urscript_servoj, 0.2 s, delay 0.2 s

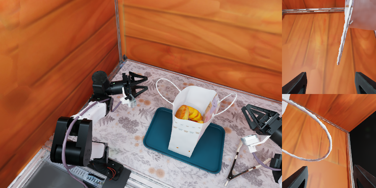R joints -1 58 34 54 -67 -95, 263 -162 370, 39 90 19, -55 6 84, 53. L joints 15 63 29 50 74 77, 291 218 306, 51 -85 7, 6 -5 -100, 56. Camera -215 24 849, 61 26 -75, 40 -92 1
servoj([-0.0094, 1.0188, 0.5864, 0.9422, -1.1627, -1.6535]) # right
rq_move(107) # right
servoj([0.2698, 1.0972, 0.5014, 0.8733, 1.2915, 1.3353]) # left
rq_move(98) # left

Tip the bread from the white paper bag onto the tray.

servoj([0.2571, 1.1306, 0.5147, 0.8894, 1.3125, 1.3789]) # left
rq_move(97) # left
